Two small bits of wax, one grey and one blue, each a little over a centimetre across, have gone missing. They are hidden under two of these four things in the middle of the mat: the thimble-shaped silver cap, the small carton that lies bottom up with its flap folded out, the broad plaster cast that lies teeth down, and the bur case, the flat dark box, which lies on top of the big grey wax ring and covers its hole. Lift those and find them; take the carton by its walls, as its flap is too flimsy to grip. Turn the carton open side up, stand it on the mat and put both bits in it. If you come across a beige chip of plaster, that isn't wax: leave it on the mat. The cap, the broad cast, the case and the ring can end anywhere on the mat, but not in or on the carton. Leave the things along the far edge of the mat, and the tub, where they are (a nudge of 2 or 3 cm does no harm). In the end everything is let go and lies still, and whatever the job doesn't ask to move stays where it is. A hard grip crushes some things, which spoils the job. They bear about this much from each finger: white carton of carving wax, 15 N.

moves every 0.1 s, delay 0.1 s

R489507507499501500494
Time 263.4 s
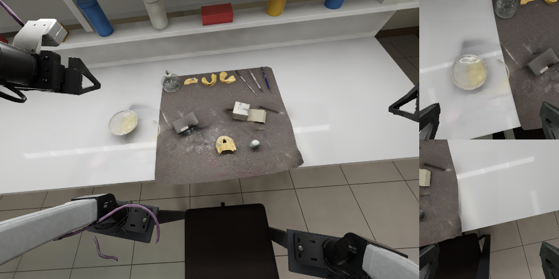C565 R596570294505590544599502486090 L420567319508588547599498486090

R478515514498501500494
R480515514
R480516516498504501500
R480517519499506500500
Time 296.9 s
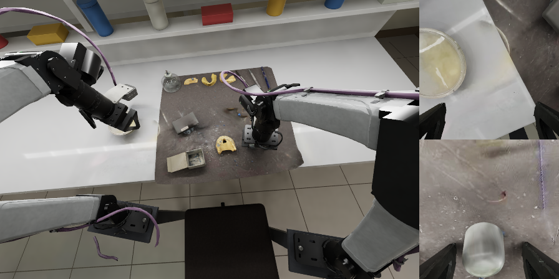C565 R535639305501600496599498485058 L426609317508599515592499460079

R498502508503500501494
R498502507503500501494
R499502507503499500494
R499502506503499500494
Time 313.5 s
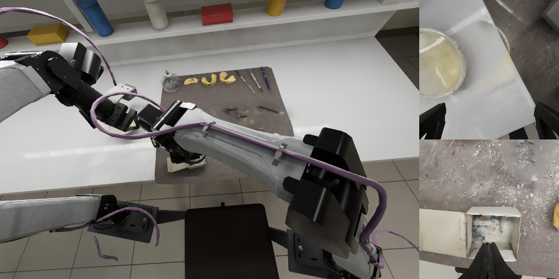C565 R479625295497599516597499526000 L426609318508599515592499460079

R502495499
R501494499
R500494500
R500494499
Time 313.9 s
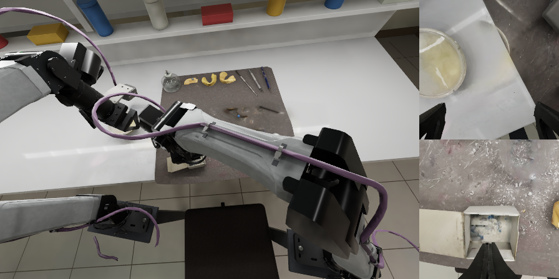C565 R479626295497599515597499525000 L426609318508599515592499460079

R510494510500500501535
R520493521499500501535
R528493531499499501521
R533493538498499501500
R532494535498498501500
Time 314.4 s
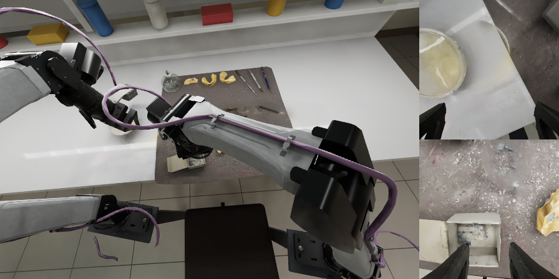C565 R485625301499599515597498523035 L426609318508599515592499460079

R529495531497497501500
R527494529497496502500
R527494528496495502500
R528493531497496502500
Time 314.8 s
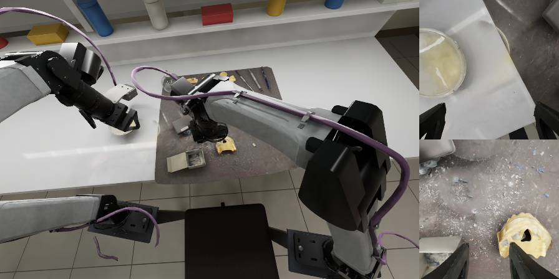C565 R496625312500599514598497522035 L426609318508599515592499460079

R528494532497496502500
R527498531496496501500
R528503530495495500500
R529508529493495499500
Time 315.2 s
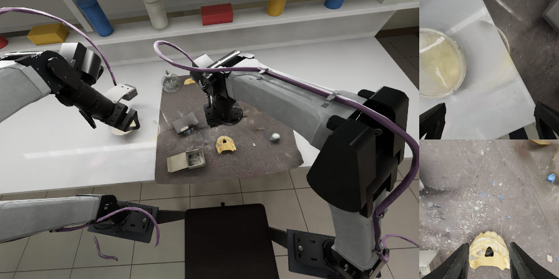C565 R505621323498599515598499521035 L426609318508599515592499460079

R530512526492495499500
R531514526492496499500
R531514525492496499500
R529514524493496500500
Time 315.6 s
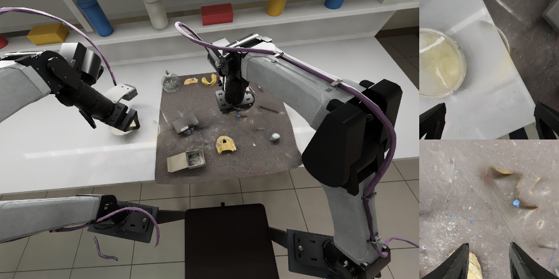C565 R514621334498599513598499522035 L426609318508599515592499460079

R520523514493496500500
R512530504493496500500
R505533498493496500500
R501534498494496501500
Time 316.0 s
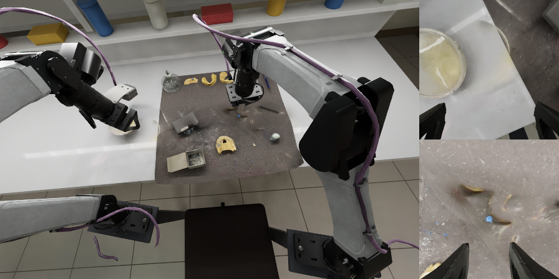C565 R522623341499599512598498522035 L426609318508599515592499460079

R500530500496497501500
R499528501496498502500
R498525501497498502500
R498524501497498502500
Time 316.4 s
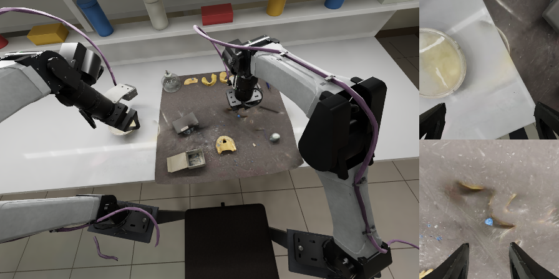C565 R522628340500600510597498523035 L426609318508599515592499460079

R498526499497498501500
R498525500497498502500
R499525500497498502500
R499521501497498502500
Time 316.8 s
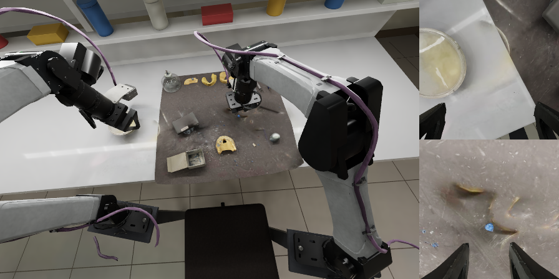C565 R522632340500600510597498523035 L426609318508599515592499460079

R498518500497498502500
R498515500497498502500
R499516499496498501500
R499516498496498501500
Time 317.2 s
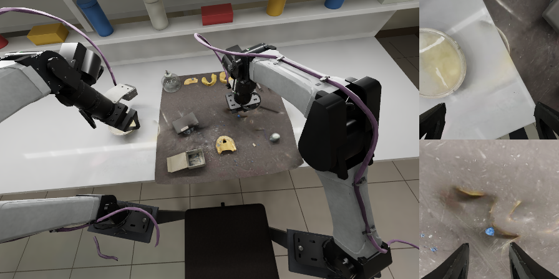C565 R522632340499599511597498524035 L426609318508599515592499460079

R499515498496498501500
R500515498496499501500
R500515498496499501500
R500515498496499501500
R500515498496499501500
R500515498496499501500
R499513498496498501500
R499508500
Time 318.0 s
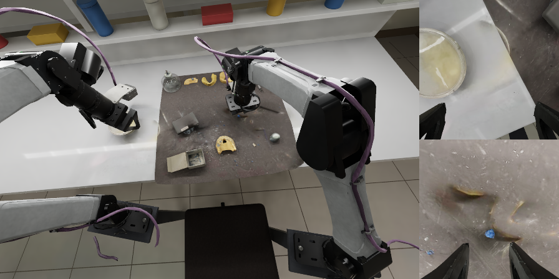C565 R522635340500600508597498524035 L426609318508599515592499460079

hold
R500495503
R500494503
R501495502
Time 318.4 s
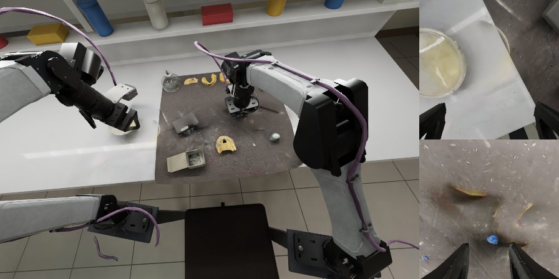C565 R522637339499600506597499525035 L426609318508599515592499460079

R501495502
R501495503
R501495502
R501495502
R501495502
R501495502
R501495502
R501495503
R502499502
R502503501
R502507500
R502510499
